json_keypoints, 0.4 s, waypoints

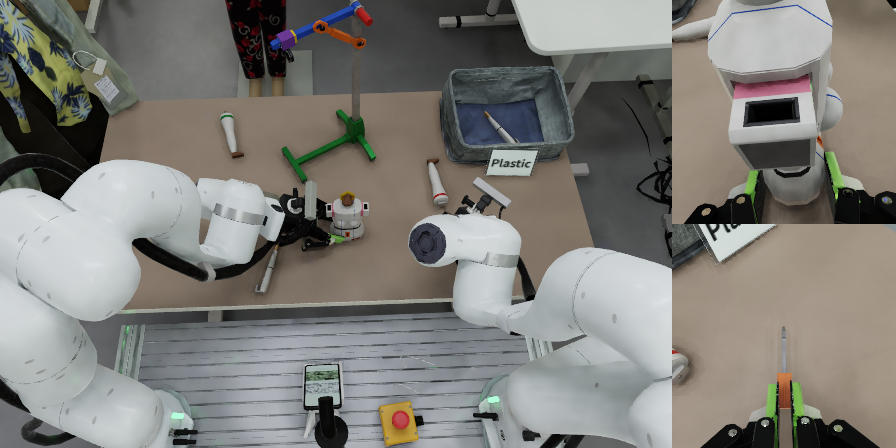R 352 -327 60, 43 -49 -76, -71 -70 4, 12. L 390 -24 19, 0 -87 -49, -100 0 0, 48. Camera -140 -8 1093, 45 -1 -89, -4 -100 -1
{"right": {"points": [299.8, -268.8, 151.3, 363.3, -315.9, 59.6, 340.5, -338.4, 60.9]}, "left": {"points": [390.2, 80.9, 77.8, 355.7, -23.6, 19.0, 423.9, -23.9, 19.1]}}

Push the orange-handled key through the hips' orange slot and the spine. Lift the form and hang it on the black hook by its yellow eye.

{"right": {"points": [352.4, -259.7, 202.3, 392.2, -310.8, 100.8, 384.3, -327.7, 108.2]}, "left": {"points": [390.0, 80.9, 77.8, 375.7, -23.7, 19.1, 403.8, -23.8, 19.1]}}
